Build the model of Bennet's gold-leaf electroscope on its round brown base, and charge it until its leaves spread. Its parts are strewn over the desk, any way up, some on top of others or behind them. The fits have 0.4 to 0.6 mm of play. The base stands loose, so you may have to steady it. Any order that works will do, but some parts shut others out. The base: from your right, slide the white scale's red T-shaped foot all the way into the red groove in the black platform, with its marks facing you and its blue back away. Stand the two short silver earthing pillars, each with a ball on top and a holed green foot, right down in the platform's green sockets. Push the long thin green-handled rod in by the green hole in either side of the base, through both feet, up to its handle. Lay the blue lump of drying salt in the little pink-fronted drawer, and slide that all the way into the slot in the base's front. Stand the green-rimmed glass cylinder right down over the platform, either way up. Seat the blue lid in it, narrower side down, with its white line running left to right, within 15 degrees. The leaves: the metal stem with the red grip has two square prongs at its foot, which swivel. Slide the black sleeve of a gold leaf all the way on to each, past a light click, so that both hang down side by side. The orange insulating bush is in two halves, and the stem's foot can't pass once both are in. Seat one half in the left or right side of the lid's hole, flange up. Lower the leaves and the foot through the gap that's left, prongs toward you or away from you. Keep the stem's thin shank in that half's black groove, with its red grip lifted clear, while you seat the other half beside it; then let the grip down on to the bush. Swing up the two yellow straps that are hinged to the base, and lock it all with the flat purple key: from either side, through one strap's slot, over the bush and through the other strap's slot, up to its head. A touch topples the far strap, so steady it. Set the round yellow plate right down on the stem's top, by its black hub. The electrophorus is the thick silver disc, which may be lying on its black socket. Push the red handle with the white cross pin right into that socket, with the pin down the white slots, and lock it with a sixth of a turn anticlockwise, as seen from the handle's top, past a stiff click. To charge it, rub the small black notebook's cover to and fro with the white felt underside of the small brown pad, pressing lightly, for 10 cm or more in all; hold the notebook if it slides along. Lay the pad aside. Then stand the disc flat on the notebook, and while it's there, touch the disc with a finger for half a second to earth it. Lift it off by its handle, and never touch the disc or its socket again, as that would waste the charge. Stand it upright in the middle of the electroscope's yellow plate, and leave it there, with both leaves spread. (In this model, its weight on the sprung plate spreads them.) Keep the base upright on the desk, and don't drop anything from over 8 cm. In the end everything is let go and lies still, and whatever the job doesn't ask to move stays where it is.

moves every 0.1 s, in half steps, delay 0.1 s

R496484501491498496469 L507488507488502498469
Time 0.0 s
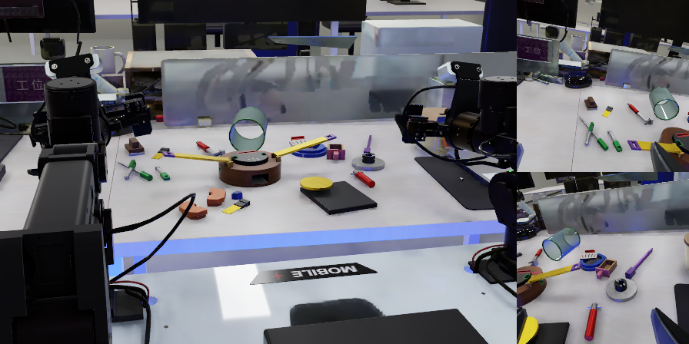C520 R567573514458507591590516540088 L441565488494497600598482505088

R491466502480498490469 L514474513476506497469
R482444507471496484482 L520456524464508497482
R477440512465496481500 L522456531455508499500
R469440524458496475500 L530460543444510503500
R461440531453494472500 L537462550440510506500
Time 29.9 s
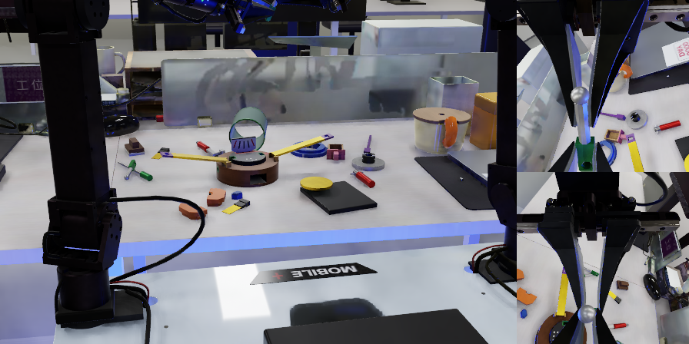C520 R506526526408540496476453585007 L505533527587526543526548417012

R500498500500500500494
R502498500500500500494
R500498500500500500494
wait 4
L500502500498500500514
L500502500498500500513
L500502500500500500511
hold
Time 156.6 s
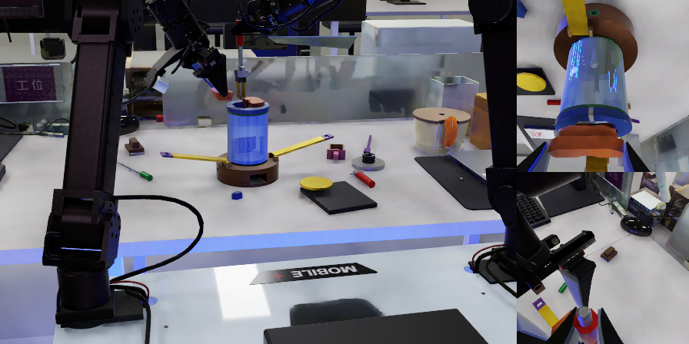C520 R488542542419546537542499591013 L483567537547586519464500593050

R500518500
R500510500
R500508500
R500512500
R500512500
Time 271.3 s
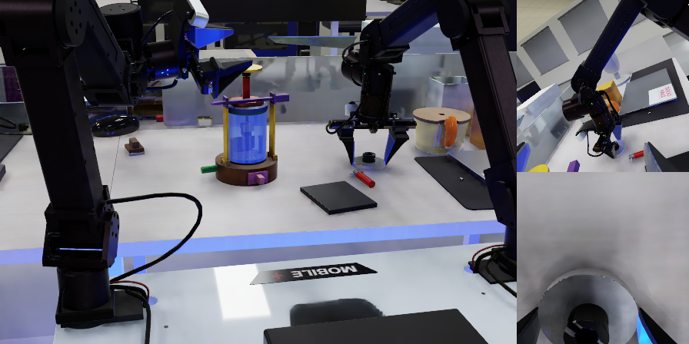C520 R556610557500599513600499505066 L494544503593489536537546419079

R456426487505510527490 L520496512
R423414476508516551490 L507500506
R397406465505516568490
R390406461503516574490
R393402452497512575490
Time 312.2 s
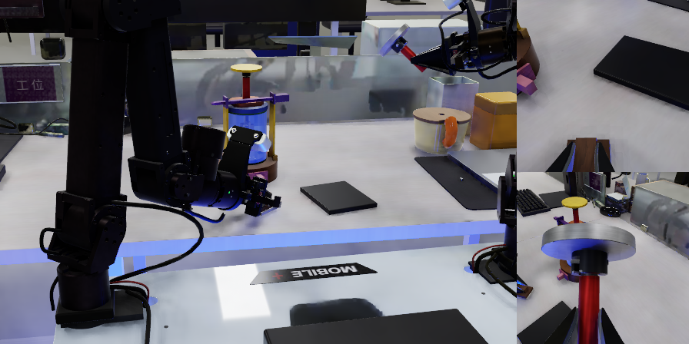C520 R564550522413523544545498589014 L505606500560536572577499436014

L502494500
L502496500
hold
hold
hold
hold
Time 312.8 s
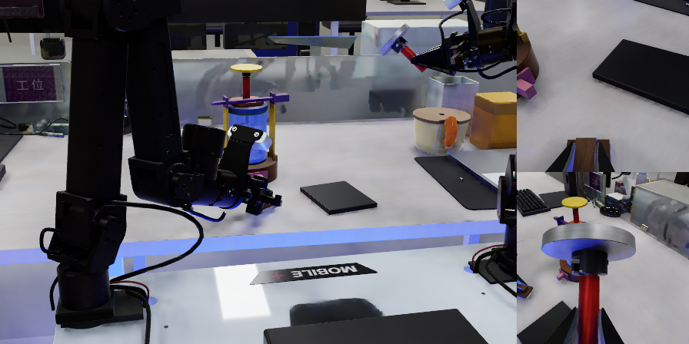C520 R564550522413523544545498589014 L505605500560535572577499436014

L502506500502502500490
L504510501
L506510499502502498490
L504504501
hold
L500504498
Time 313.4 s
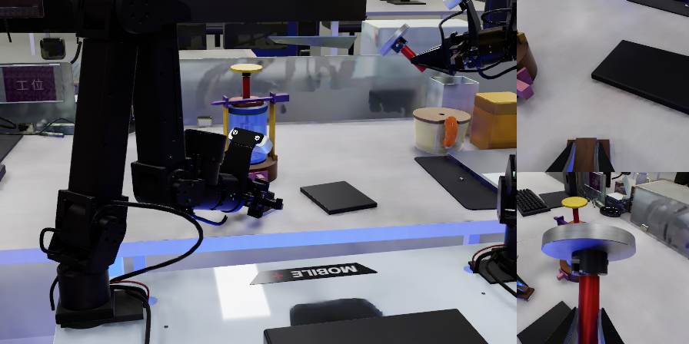C520 R564550522413523544545498589014 L506606500560533572577499436014

L500504498
L500504498
L500504498
L500504498
L500504498
L500504498
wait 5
L500502498500500502516
L500502498500500502516
L500502500500500500513
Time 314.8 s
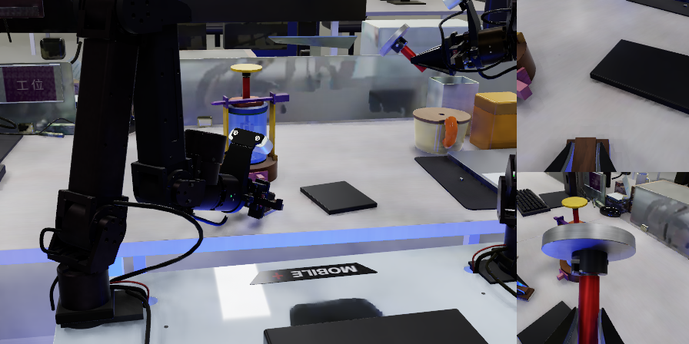C520 R564550522413523544545498589014 L506606500561534572576499435021

L500496502
L500496502
L498496502
L500496502
L500496502
L499496504
L499496504
L500496502
hold
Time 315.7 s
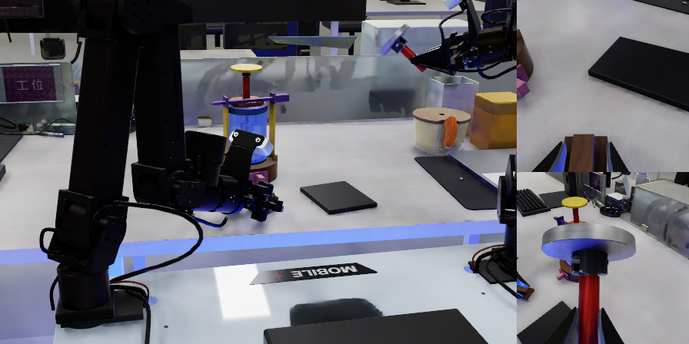C520 R564550522413523544545498589014 L506607500561534572576499435028

hold
R493508503480502506490 L490486490
R487514505461504512490 L482474478
R476528509427508520490 L502470482503510515500
R467538512401512525490 L524474491508518530500
R463546509387516522490 L570486506518536553500
R462548505386518520490 L604500519525548568500
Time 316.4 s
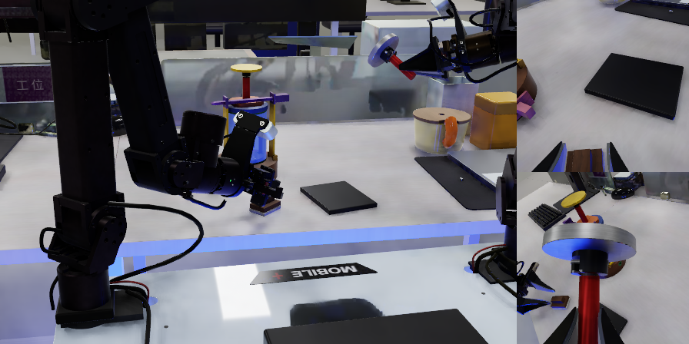C520 R559555524411530534545544578014 L508598498564535569570511430028

R462548498385520513490 L597504516524546564500
R460550496384520509490 L573510505520538553500
R459550492385522501490 L533512499510522533500
R458552487386524497490 L509510498503510515500
R457554483388526489490 L498508498499502506500
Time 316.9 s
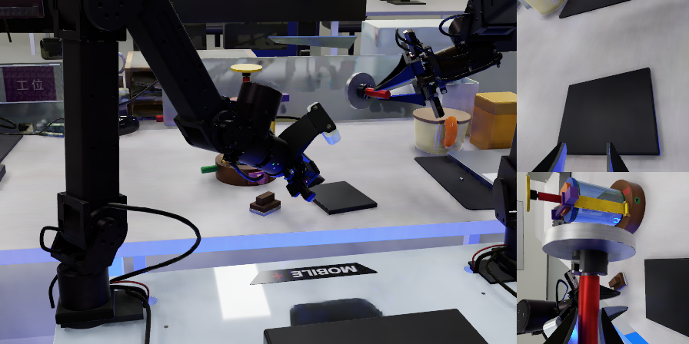C520 R549567524411544512545589506014 L525598501567548557538543418028

R457554479387528485490
R458554473388530477490
R461556470389532471490
R462556464391532464490
R465558460392534458490
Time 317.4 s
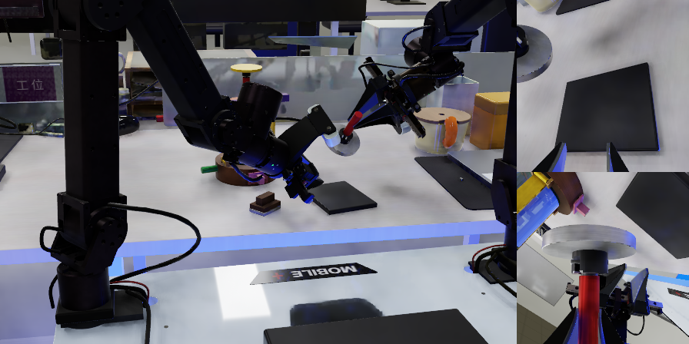C520 R539580518418556485548553430014 L525598501566549556537544418028

R473558462414528462490
R482558468433524466490
R494548480464514478490
R502540490484506489490
R503524495493502494490
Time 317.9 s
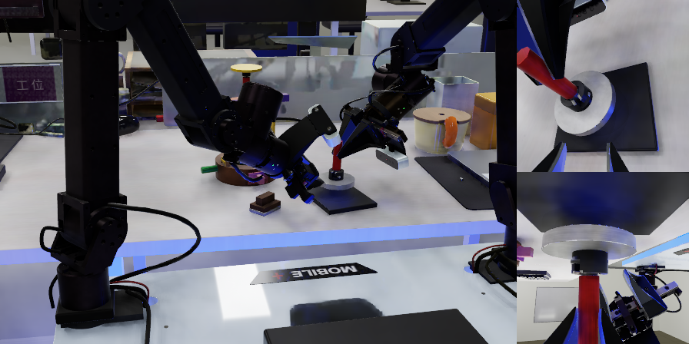C520 R533592512427560467541500409014 L525598501566550556537544418028

R505514495497500495490
R506506493
R506506493
R506506493
R506506493
R504504493
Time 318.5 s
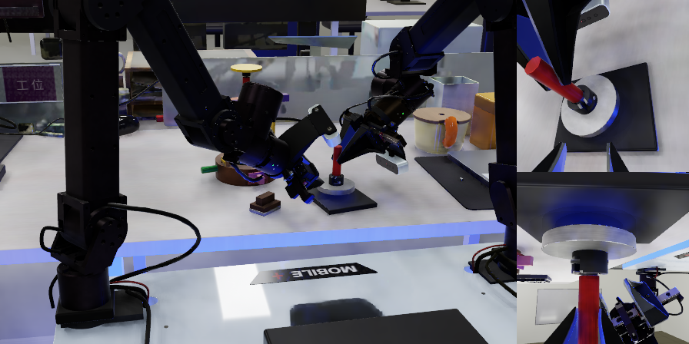C520 R533594512428561467541499409014 L525598501566550556537544418028

R503502495
hold
hold
hold
hold
R500504502500502500490 L504502503500500500472
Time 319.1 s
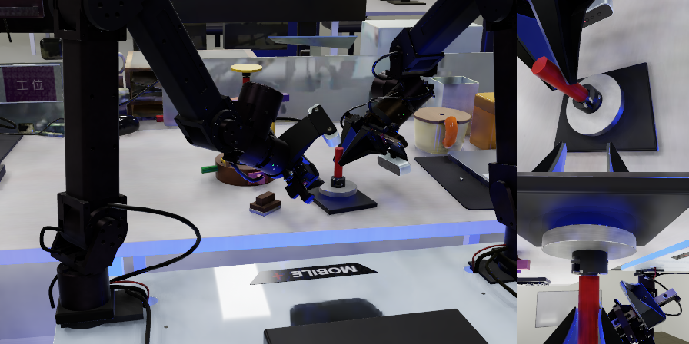C520 R534594511429561466541497409014 L525598501566550556537544418028

R500508502500504502490 L505504505500500500472
R500510502 L514512513500500500485
R499508504502504502490 L521514518
R499506506504504503490 L519510518
R499502504 L516508513
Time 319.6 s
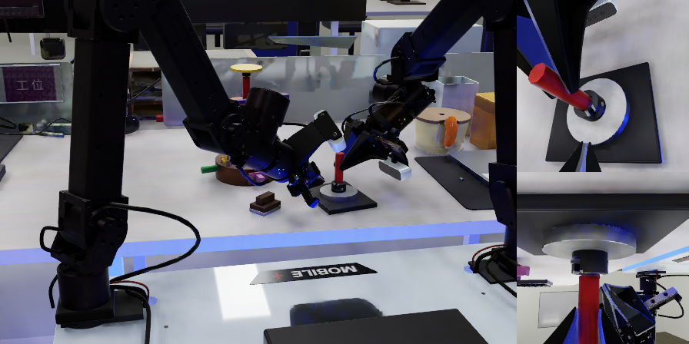C520 R534596511428561467539497408014 L527601503566551556536543417000

R497498504 L512508513
R497498505 L510508510
R499500504 L510504510
R499500504 L508502510
L505506507
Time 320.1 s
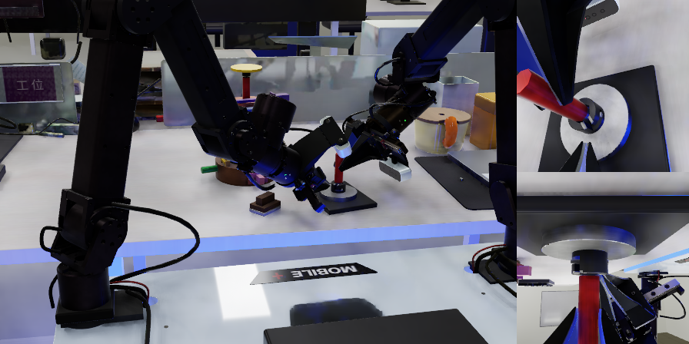C520 R534596511427561469538498408014 L530604506565551556537543418000

L501508504
L500506502
hold
hold
hold
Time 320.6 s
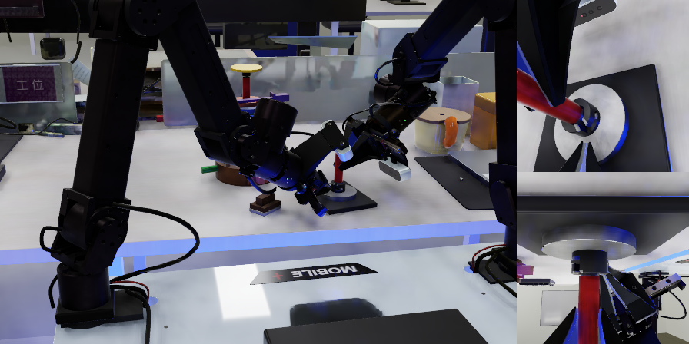C520 R534596511427561469538499408014 L530606506566550556537544418000

hold
hold
L500502500
L500506500
L500508500
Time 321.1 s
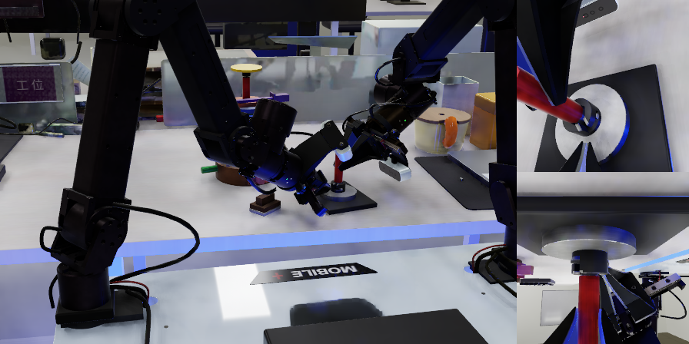C520 R534596511427561469538499408014 L530606506566550557537544418000

L500508500
L500506500
L500510500
L498510498
L498510498
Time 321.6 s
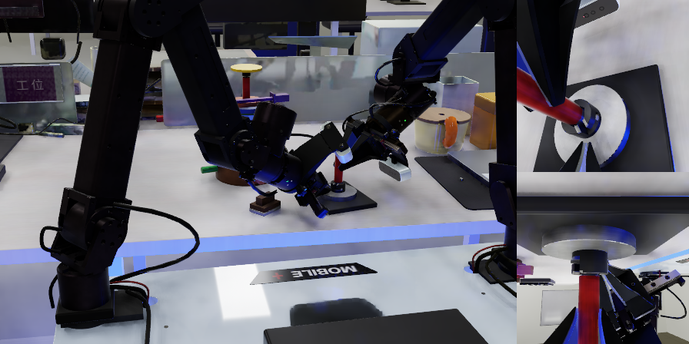C520 R534596511427561469538499408014 L530606507566548557538544419000

L497510495
L497510495
L497512495
L497512495
L497512495
L500500500500500500500
hold
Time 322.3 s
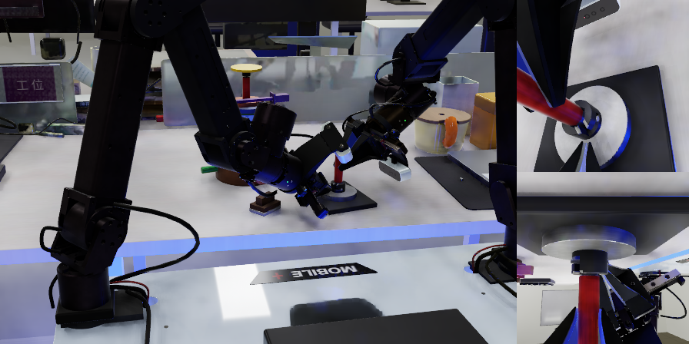C520 R534596511427561469538499408014 L531606507566548558538545419000

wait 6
L496492497
L495482495
L474466476
L457450463
L439438471502498492500
L426438481500494490500
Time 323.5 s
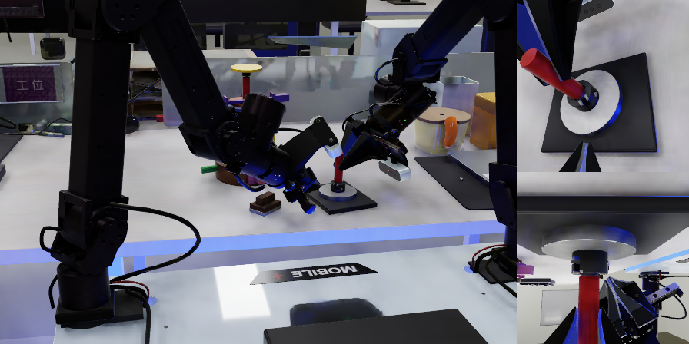C520 R534596511427561469538499408014 L524602501565550556537543418000

L413438517495490485500
L407434548490486480500
R500490500 L397432557489484475500
R500480500 L397426546489484473500
R494452511500504498490 L394422531491484472500
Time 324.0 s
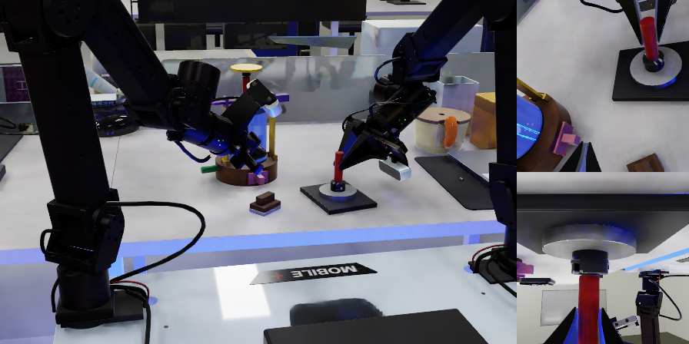C520 R534596511427561469538498408014 L500589508564547561552532421000

R487428522501508494490 L393420523493484472500
R474410548503518486490 L393418507496486471500
R463406564502526478490 L393414495498486471500
R457398569504536478490 L396412479500486471500
R458396565502542480490 L400410470502486472500
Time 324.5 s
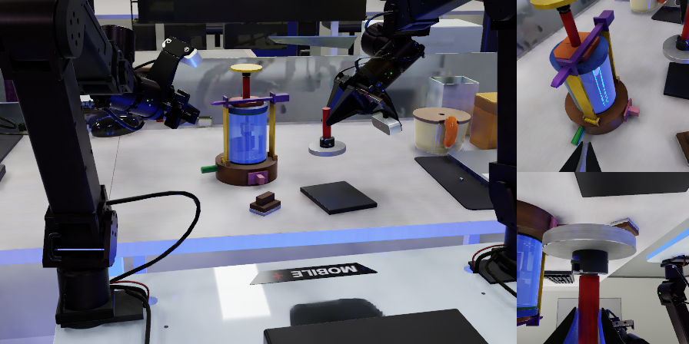C520 R528576522429567479527499404014 L472572511561537569570515430000

R462390556501546486490 L410408453504486472500
R463384550502548492490 L416406440506486473500
R463386541502550498490 L440420443506492479500
R459392541503550505490 L461438453506496483500
R441424541502546509490 L485464474504500491500
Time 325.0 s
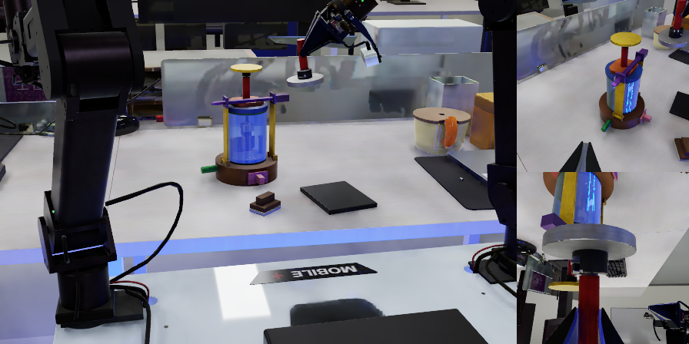C520 R517549533430571505494501400014 L451553501557524579581501441000

R425452546502540511490 L498480489
R407468548501540516490 L505488497
R398464549504542521490 L504486499
R423478537506532520490 L504486499
R456498528505522515490 L504488499
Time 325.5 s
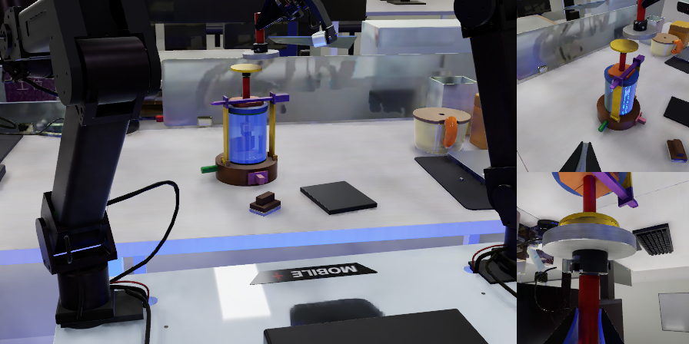C520 R497540539428565523467497406014 L450551499557523579581498442000

R485512523506514509490 L502490500
R496510520507510506490 L502492500
R499492514509506506490 L500494500
R502478513511504506490 L500498500
R502480513509504504490
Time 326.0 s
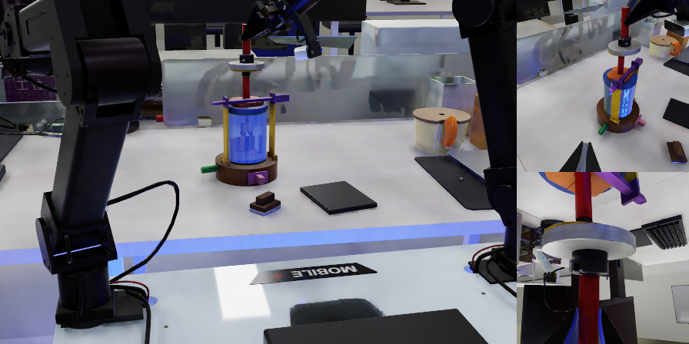C520 R493546541427563526462495408014 L450550499558522579581499441000

R502482513509504504490
R502480511509504504490
R500480510509504504490
R500484508508504502490
R501492506
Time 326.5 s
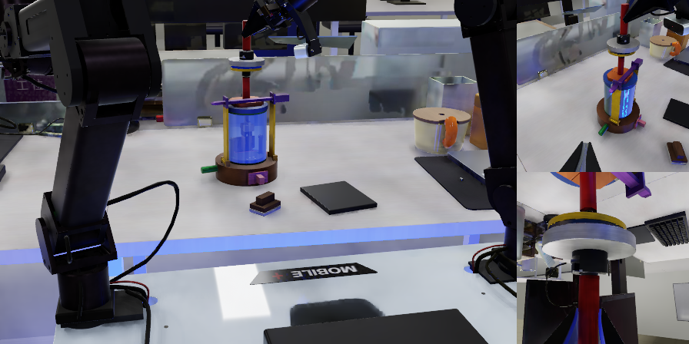C520 R494544542427562529461497408014 L450550499558521579581500441000

R499494504
R498494502
R498496500
hold
hold
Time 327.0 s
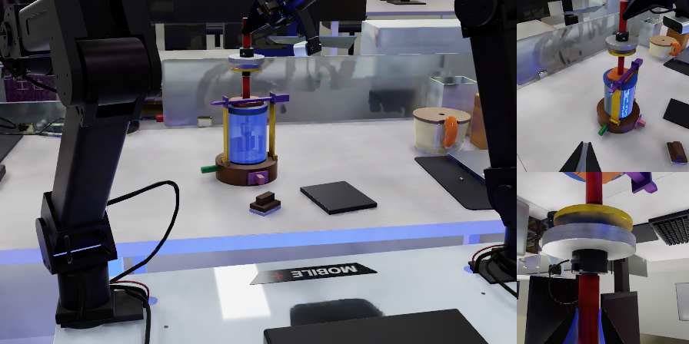C520 R493543543427561531460498409014 L450550499558521579581500441000

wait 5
R500506498
R500512498500498502490
R500514498
R498506498
R498504498
R500506500
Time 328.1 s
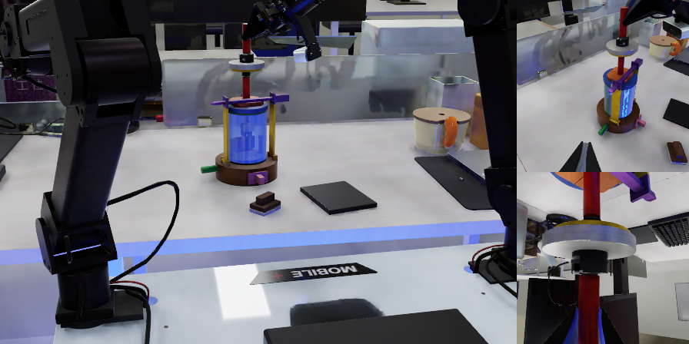C520 R494546542427561531460498408014 L450550499558521579581500441000

R500506500
hold
hold
hold
hold
